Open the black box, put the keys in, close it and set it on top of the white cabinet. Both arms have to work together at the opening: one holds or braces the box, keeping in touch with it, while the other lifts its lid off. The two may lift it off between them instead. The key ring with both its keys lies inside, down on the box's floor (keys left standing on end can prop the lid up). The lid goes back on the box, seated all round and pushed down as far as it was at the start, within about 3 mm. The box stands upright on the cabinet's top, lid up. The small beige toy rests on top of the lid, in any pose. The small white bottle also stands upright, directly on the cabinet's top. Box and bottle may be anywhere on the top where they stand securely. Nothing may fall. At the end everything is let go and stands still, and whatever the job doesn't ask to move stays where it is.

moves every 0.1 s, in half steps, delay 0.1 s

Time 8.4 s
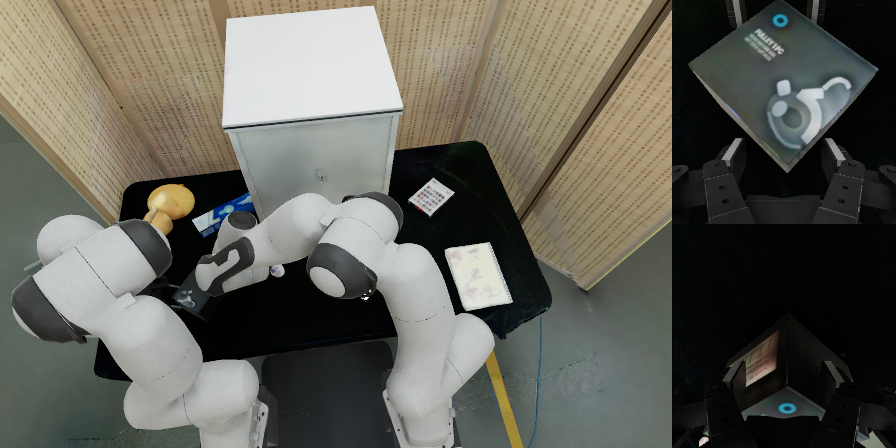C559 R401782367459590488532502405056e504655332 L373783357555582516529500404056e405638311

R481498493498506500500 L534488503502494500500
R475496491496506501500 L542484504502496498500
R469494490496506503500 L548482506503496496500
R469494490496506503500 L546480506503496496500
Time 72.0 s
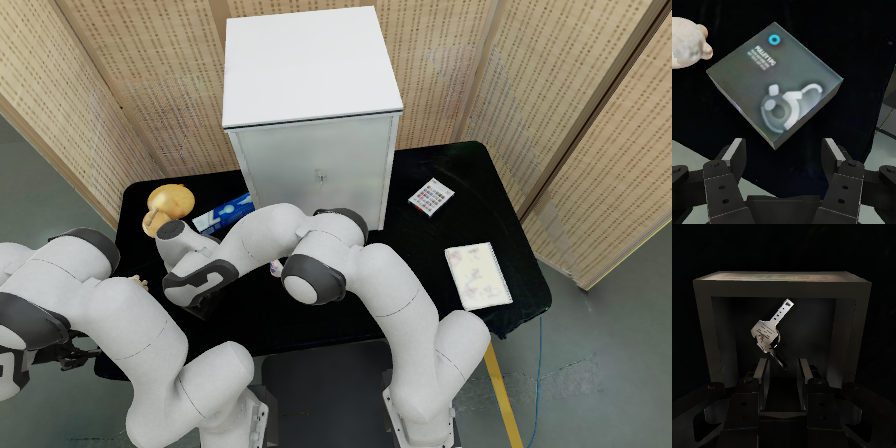C559 R385789358491598483589500454022e490671336 L320782325547582532557499418056e381649312

R500428500498502500500 L498498502
R501410496496504497500 L498496502
R483408490492516499534 L490482503
R462414483486526502534 L481468504
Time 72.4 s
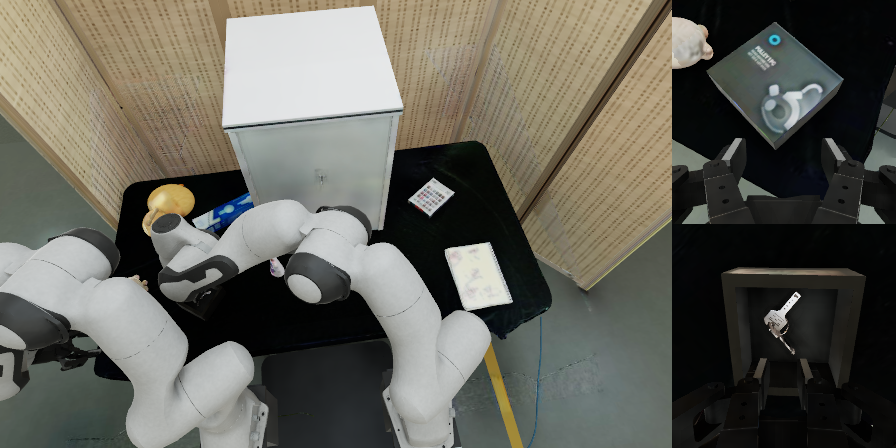C559 R383777358488598484588503452030e492667334 L320781325547582533557500418056e381649312

R462442481486526502532 L481468504
R442462478483532504519 L480466501498504500500
R425476476479536503507 L484466496496506497500
R424486478481534504500 L487472494497506496500
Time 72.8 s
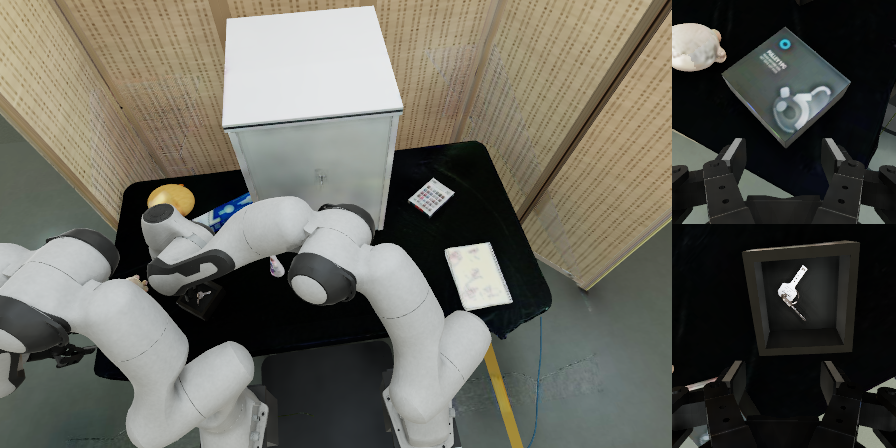C559 R377769356482597481581503441056e493666333 L318777326545583533557502418056e382648311

R408502476479536507500 L493484495497506496500
R399518474479540509500 L499494494497506496500
R406526477481536509500 L501500494497506496500
R412540482483534510500 L507508495497506496500
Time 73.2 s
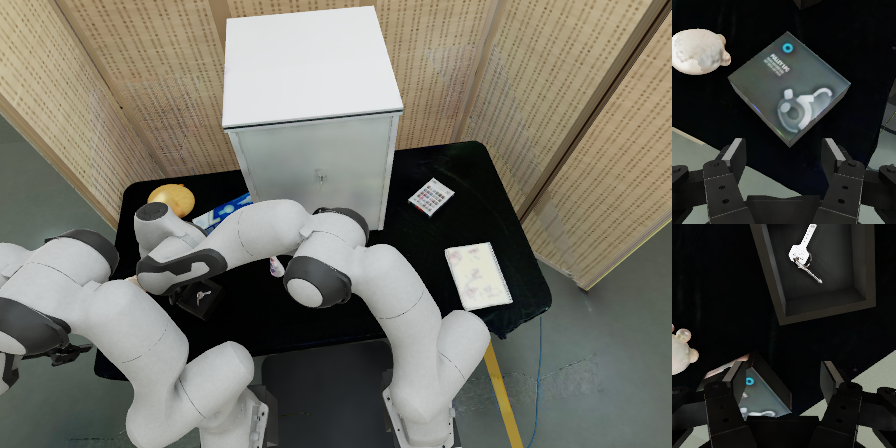C559 R367769353475594478571502429056e489670333 L317776327546582533557502418056e382647310

R421546485485530508500 L510516497497506496500
R429548488487528508500 L514522498497506496500
R437544489489524507500 L514526498497506496500
R445536491489520505500 L512526498496506497500
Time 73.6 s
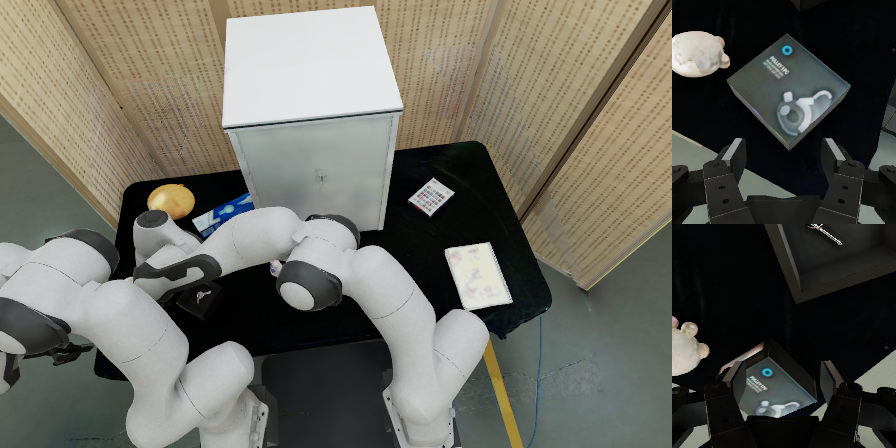C559 R361774352470592477564502423056e486675334 L318776327547582533557501418056e382647310

R452530494491518505500 L508528497496504497500
R458524496492516503500 L507528495496504499500
R462524497494516503500 L504528497
R464524495494514503500 L504530497
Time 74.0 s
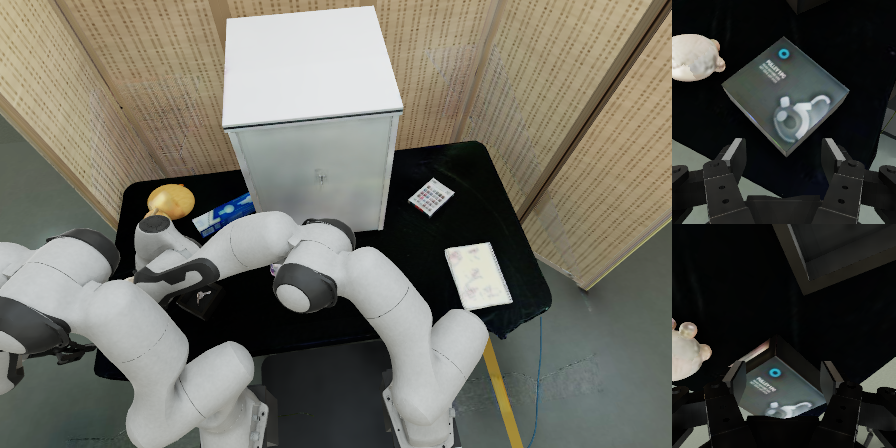C559 R358777352467591476560501420056e485678334 L320778328547582533556501417056e382647311

R462526495494514503500 L504530499
R465526493494514503500 L502530498
R466522495494512501500 L500526498
R470518496496510501500 L498524498
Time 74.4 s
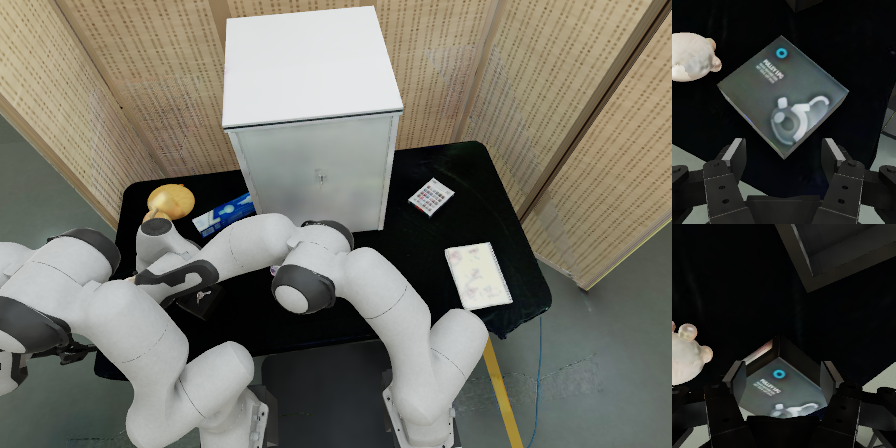C559 R357780351465591476558501418056e484680334 L321779328547582532556500417056e382648311

R472514496496510501500 L496522497
R474510497496508501500 L496522497
R476510497496508499500 L496522497
R476510497496508499500 L496522497
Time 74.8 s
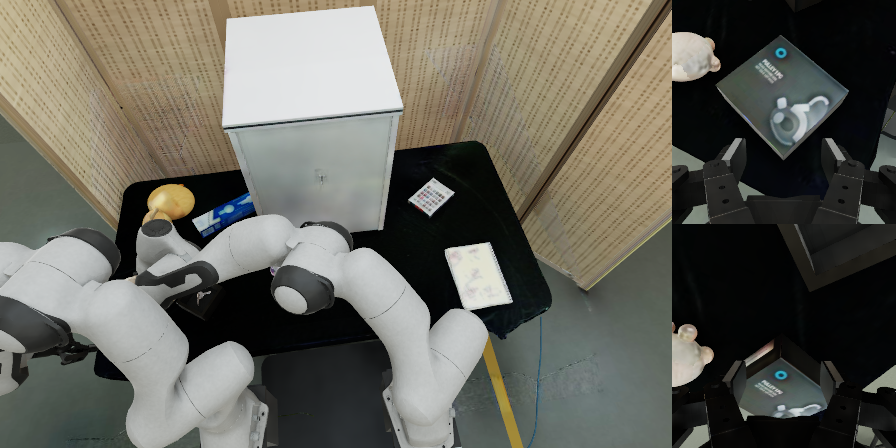C559 R356780351465591477557501418056e483680334 L321779328547582532556500417056e382648311

R476510497496508499500 L496518499
R476512495496508499500 L494512501
R476512495496508499500 L492504501
R476512495494508499500 L492498503
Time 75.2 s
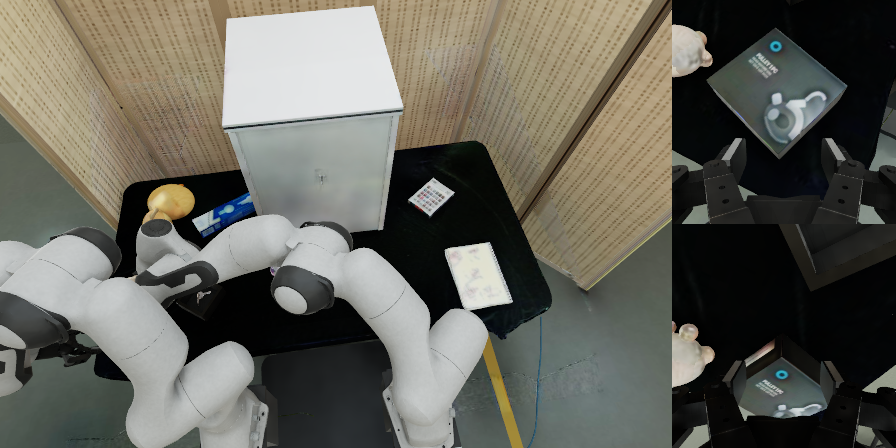C559 R356780351465591477557501418056e483681334 L322782327548582531555499417056e381649313

R476512495494508499500 L489494505
R478512497496508499500 L489494505
R478512495496508499500 L489494505
R478512495496508499500 L489494505
R478512495496508499500 L489494505
R478512495496508499500 L492494503
R478510495496508499500 L496496501
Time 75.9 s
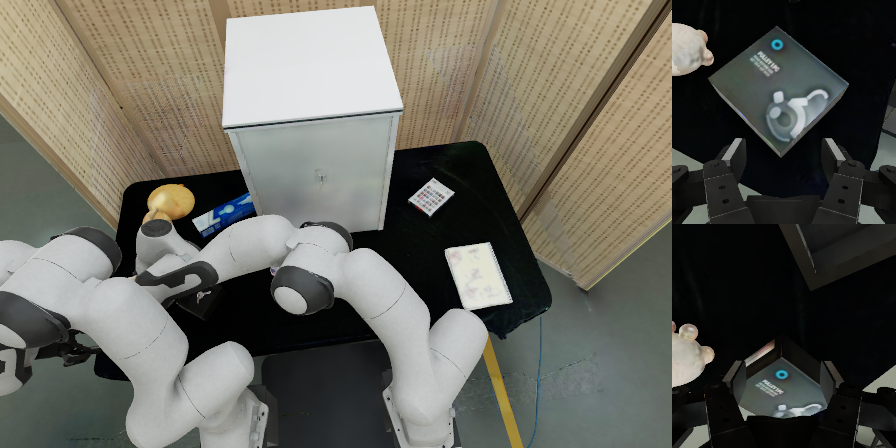C559 R356780351465591477556501417056e483681333 L321782327547583531555500416056e381649313

R478510497496506499500
R482506498
R488502502
R492498503
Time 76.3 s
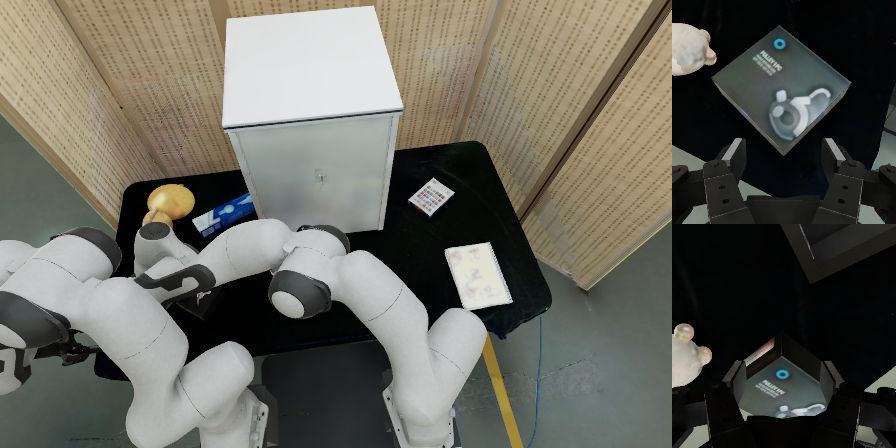C559 R354781350464590477555500417056e482682333 L321782327547583531555500416056e381649313

R492498503
R494498503
R494498501
R494498501
